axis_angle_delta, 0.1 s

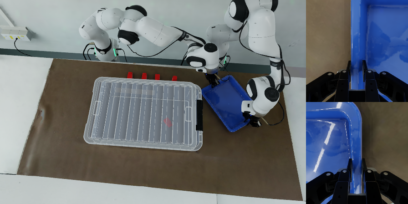R 275 363 26, 14 26 -96, -82 -51 -26, 18. L 519 566 37, 7 5 -100, -82 -57 -9, 22. Camera 979 30 1286, -40 -3 -92, -8 100 0

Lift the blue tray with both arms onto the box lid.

right position: 0.0 -0.2 3.7; rotation: -0.42 0.90 0.10 0.1; gripper: 0.0
left position: 0.0 0.1 2.9; rotation: -0.56 0.83 -0.01 1.8; gripper: 0.0
